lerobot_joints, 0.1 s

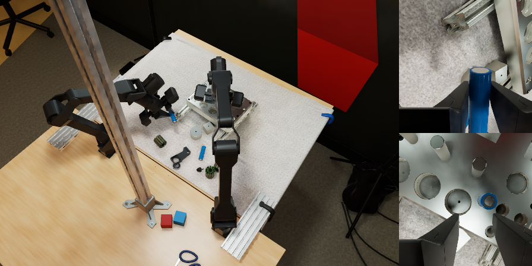R joints 37 116 111 -65 3 14, 375 -14 146, 29 15 -95, 38 -92 -3, 29. L joints -29 61 42 -35 8 -87, 236 130 115, 44 -39 -81, 69 -43 58, 14. Camera -339 -418 1217, 44 30 -85, 57 -82 0
{"right_j1.pos": 36.6, "right_j2.pos": 116.4, "right_j3.pos": 110.5, "right_j4.pos": -65.3, "right_j5.pos": 2.5, "right_j6.pos": 14.3, "right_grip.pos": 34, "left_j1.pos": -28.5, "left_j2.pos": 61.2, "left_j3.pos": 41.8, "left_j4.pos": -35.0, "left_j5.pos": 8.0, "left_j6.pos": -87.3, "left_grip.pos": 17}

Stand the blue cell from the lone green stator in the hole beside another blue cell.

{"right_j1.pos": 39.1, "right_j2.pos": 99.4, "right_j3.pos": 87.2, "right_j4.pos": -46.8, "right_j5.pos": -3.0, "right_j6.pos": 10.3, "right_grip.pos": 35, "left_j1.pos": -27.7, "left_j2.pos": 57.6, "left_j3.pos": 36.3, "left_j4.pos": -24.2, "left_j5.pos": 11.6, "left_j6.pos": -101.8, "left_grip.pos": 0}
